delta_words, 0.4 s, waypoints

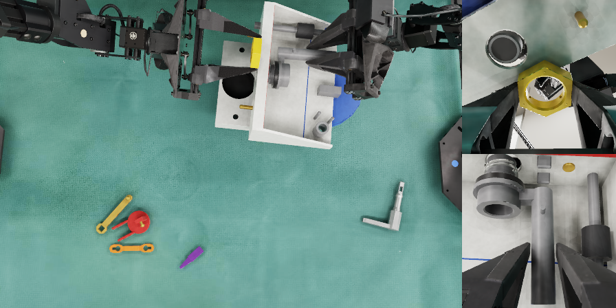R 157 669 291, -78 63 7, 9 0 100, 17. L 56 628 275, 100 1 -9, 9 -43 90, 42. Camera 801, 4 98 20, 100 -4 0

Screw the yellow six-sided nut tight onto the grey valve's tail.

R left 7 up 3 away 1 tipaway 0 close 17 L right 0 tipaway 0 close 42
